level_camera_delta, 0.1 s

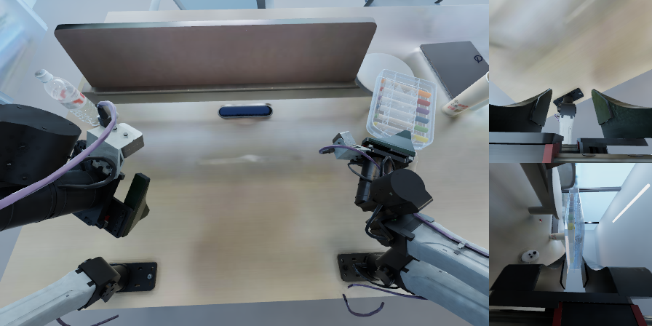R 374 414 226, 39 0 92, 0 -100 0, 25. L -225 374 70, 22 90 37, 87 -1 -50, 86. Camera 625, 0 93 36, 100 0 0

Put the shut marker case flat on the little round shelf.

R517485522504494502475 L500500500500500500501
